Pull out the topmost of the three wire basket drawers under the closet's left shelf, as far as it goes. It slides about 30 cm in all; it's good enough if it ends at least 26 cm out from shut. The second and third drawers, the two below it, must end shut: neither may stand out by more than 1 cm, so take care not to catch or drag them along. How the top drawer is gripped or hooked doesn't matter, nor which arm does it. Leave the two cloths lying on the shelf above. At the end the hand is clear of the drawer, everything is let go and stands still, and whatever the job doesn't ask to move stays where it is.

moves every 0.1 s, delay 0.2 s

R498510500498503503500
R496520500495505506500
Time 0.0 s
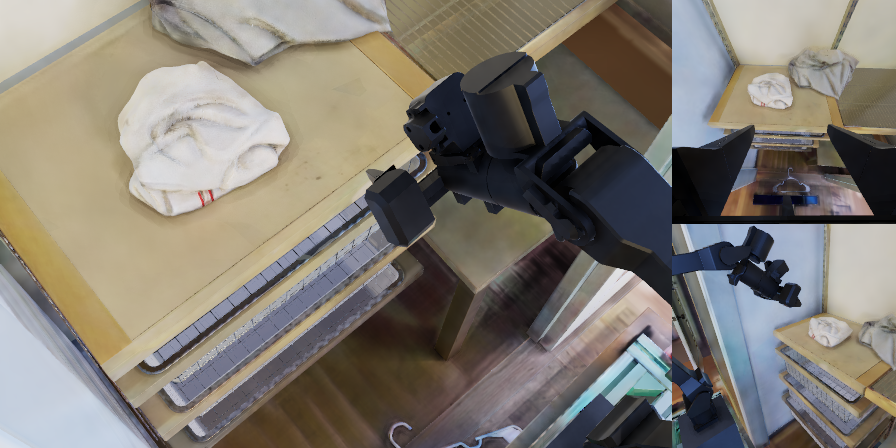C564 R518676358447564555572500569086

R493536500491509511500
R491545500489511514500
R489556500487514517500
R488559500486515519500
R488563500486516519500
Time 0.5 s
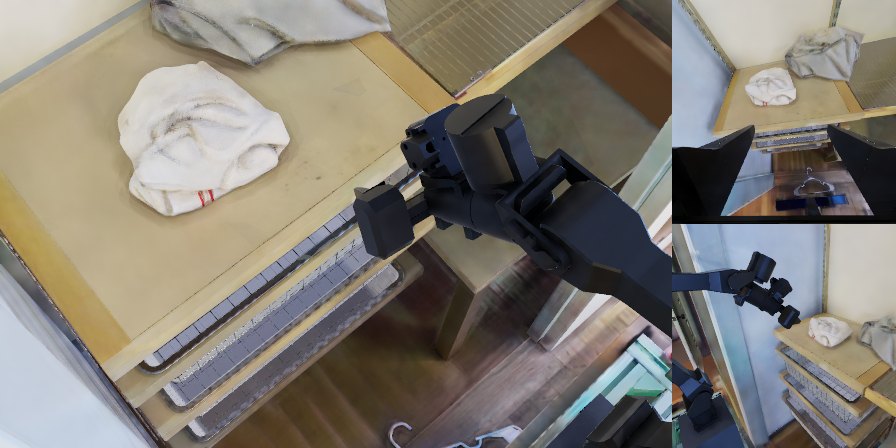C564 R515695358444562555580524554086

R488562501486516519500
R488562500485516519500
R488561501485516519500
R488561500485516519500
R489562500485516520500
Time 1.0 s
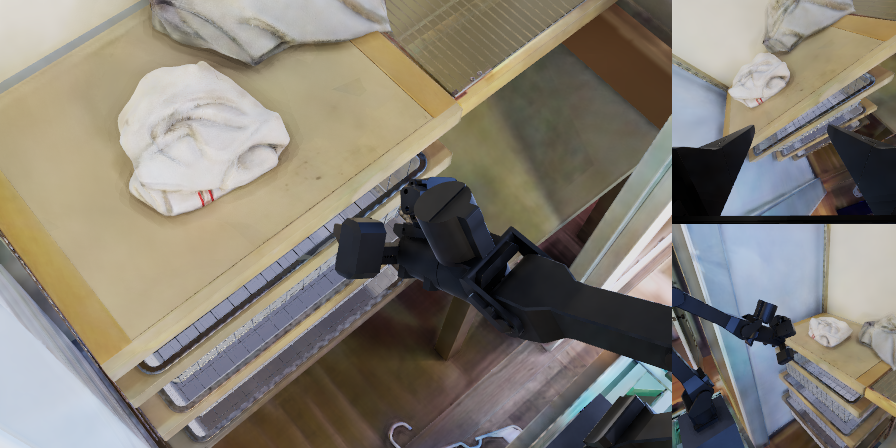C564 R510727358441558557578559520086

R489562500485516520500
R488560501486516519500
R488559500486516518500
R488557500487515518500
R490546501490512515500
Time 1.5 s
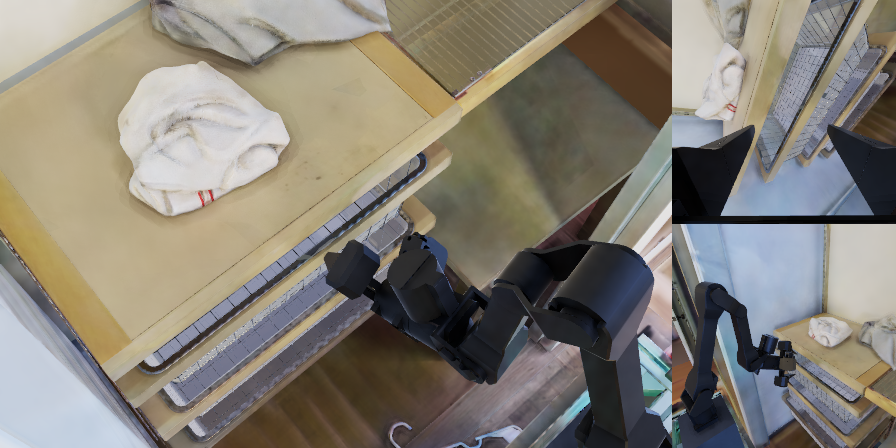C564 R505758357441553561555581482086

R492537501492510512500
R494526501494507508500
R496518501495505507500
R498509501498502503500
R499503500
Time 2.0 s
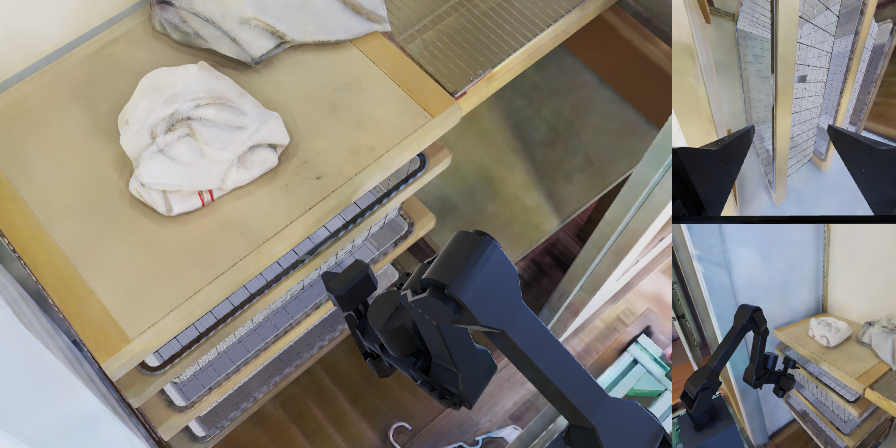C564 R502776357442551564535586463086

hold
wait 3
R493501507
R488503513
R481509521501500501500
R477515524
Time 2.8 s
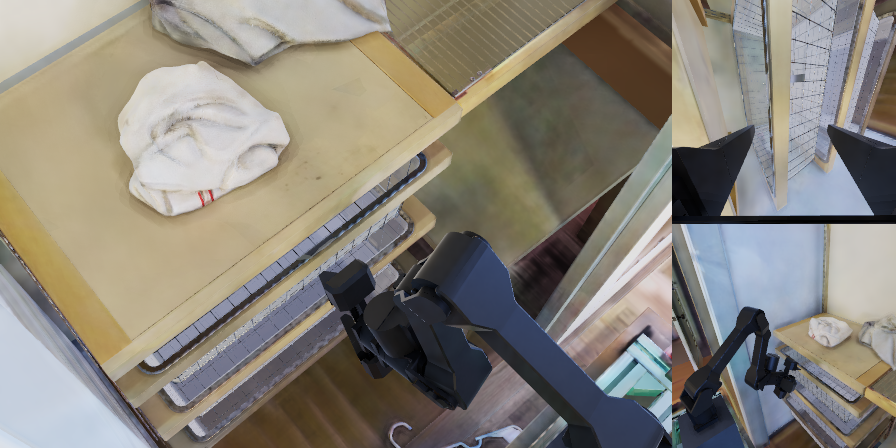C564 R499777360442550565533587463086

R475517526502500502500
R477517525
R481514521
R484513517
R492513509499500499500
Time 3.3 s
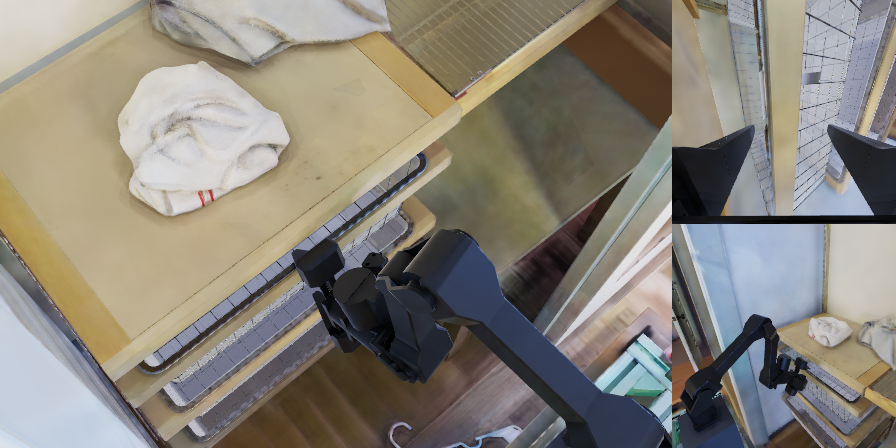C564 R489785372442548566532588464086

R498512502497500498500
R506508493495500496500
R511503487493500494500
R516500482491500492500
R518500479490499491500
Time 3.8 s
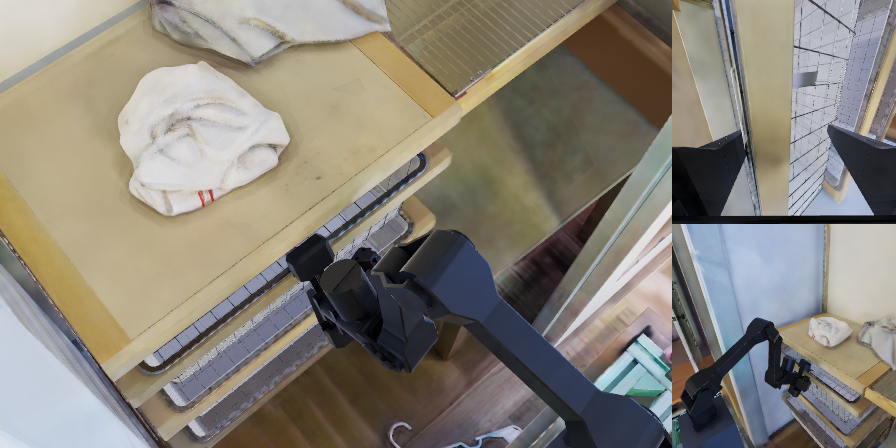C564 R489790372444555563536584459086

R524501472488499490500
R529501467487500488500
R534498462486500487486
R538496459485500486486
R541496454483500485484
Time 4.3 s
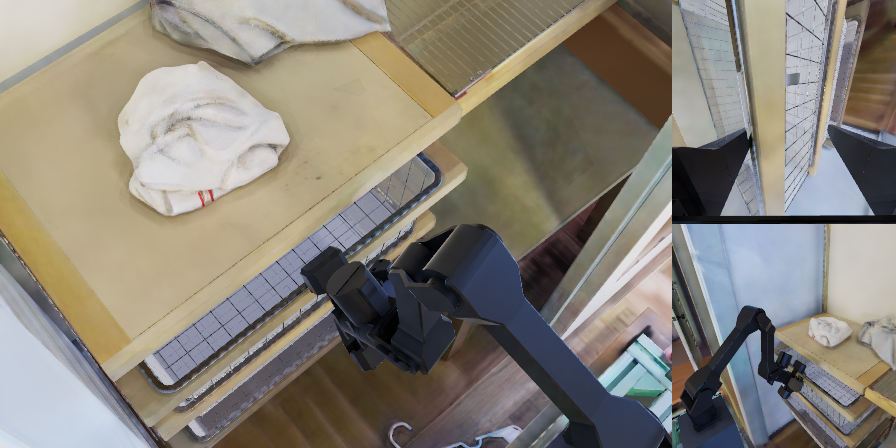C564 R500787359455573551548568445076

R544498452482500484491
R544496452482500484481
R546498450481500483494
R542496454482500483483
R543498455482500483500
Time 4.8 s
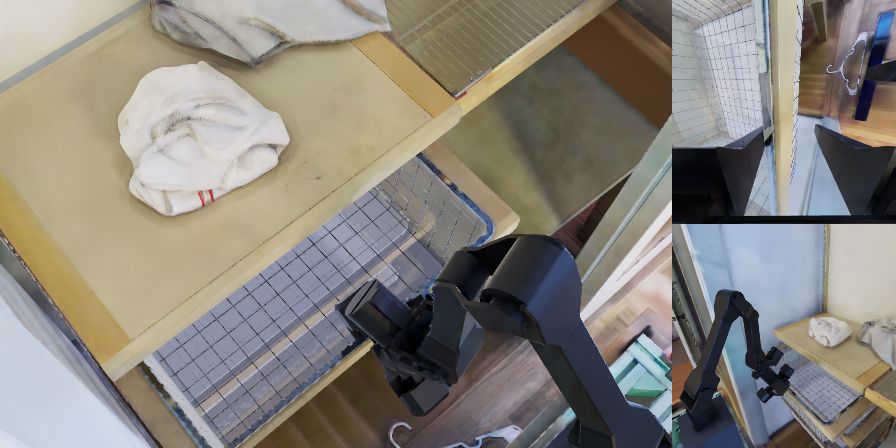C564 R519783337475593526561536430042

R537498460485500486488
R535499463486500488500
R527499472490500491493
R523499476492500492500
R515499484496500496500
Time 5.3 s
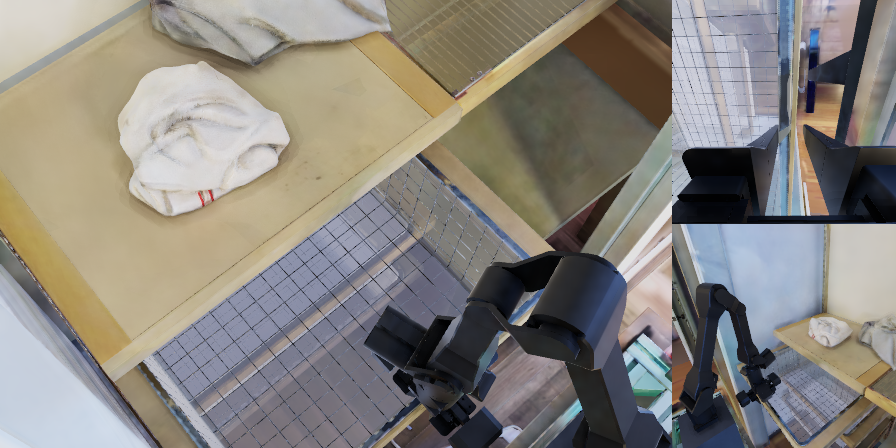C564 R534781320495600503566505425032

R512500488
R507501493
R503500497
R503500498
R502500499
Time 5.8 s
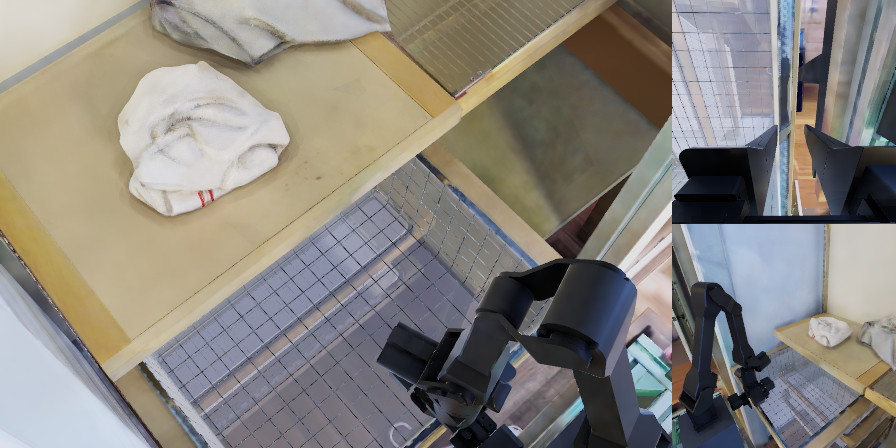C564 R539781314500600498566498425031

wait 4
R498496502500500500540
R495492505500500500540
R495481505500500500540
R495472505501500501519
R496462503501500501506
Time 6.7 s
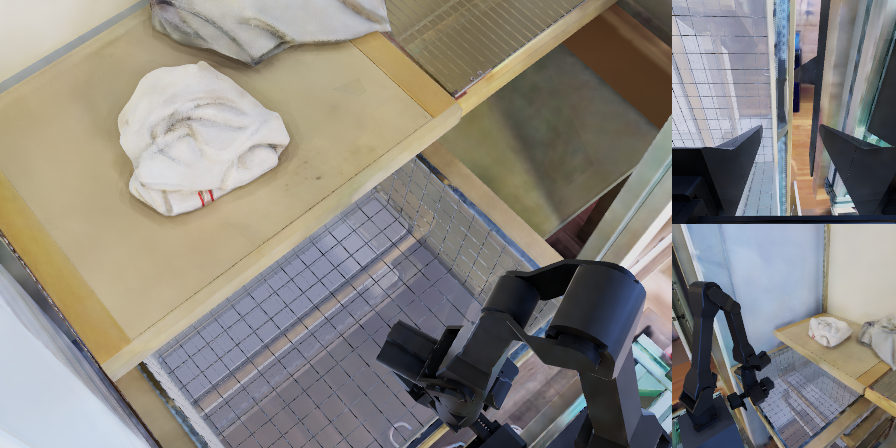C564 R539777314501600497565497424080

R496456503
R495455504
R496458504
R495469505
R495478505
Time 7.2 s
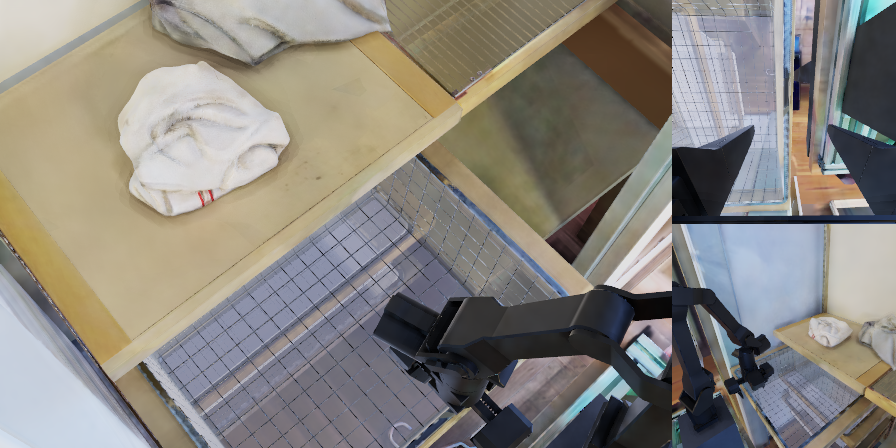C564 R538759315502600497565497424087

R496489503
R497496502
R498500502
R498499501
R498499501
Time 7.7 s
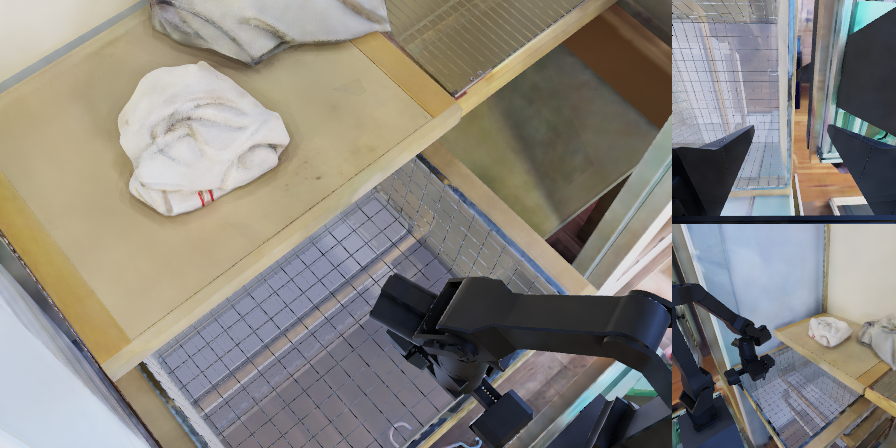C564 R537752317501600497565497424087

R498499501
hold
hold
hold
hold
hold
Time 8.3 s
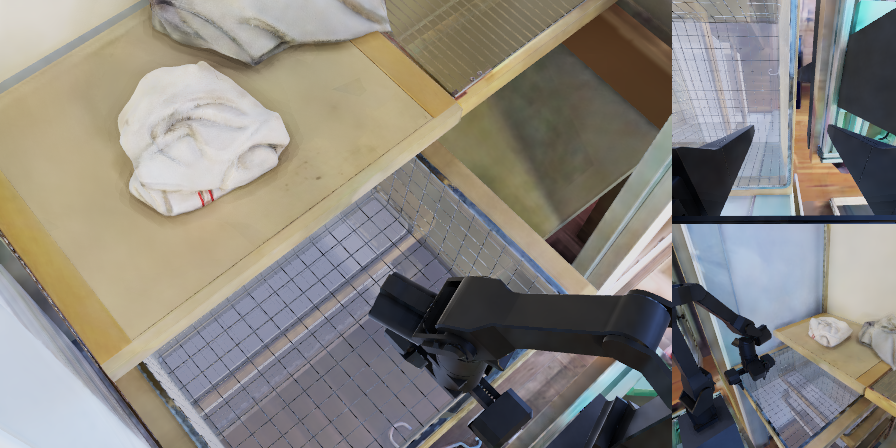C564 R536752317501600497565497424087

hold
hold
hold
hold
hold
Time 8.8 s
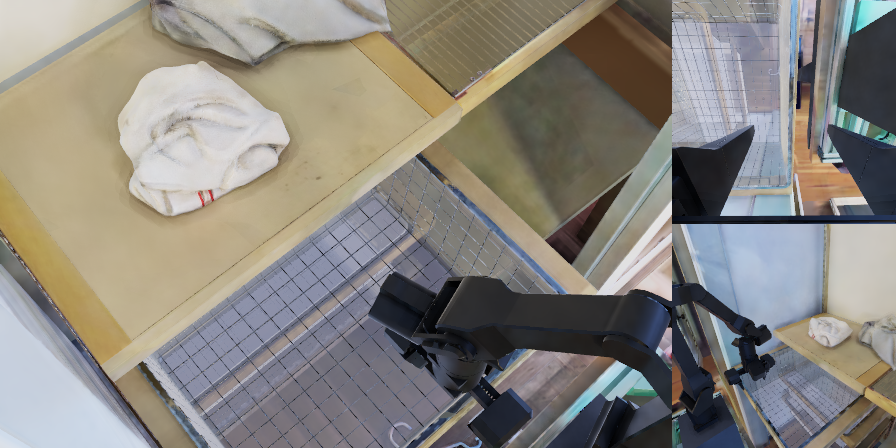C564 R536752317501600497565497424087

hold
hold
hold
hold
hold
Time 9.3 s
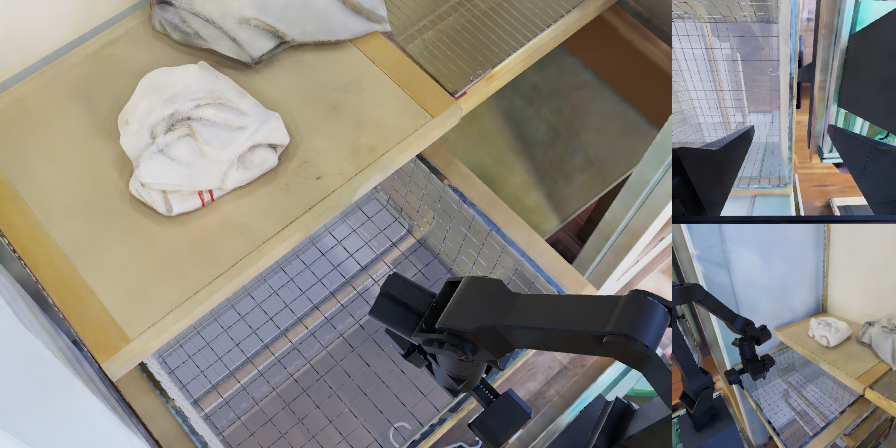C564 R536752317501600497565497424087

done
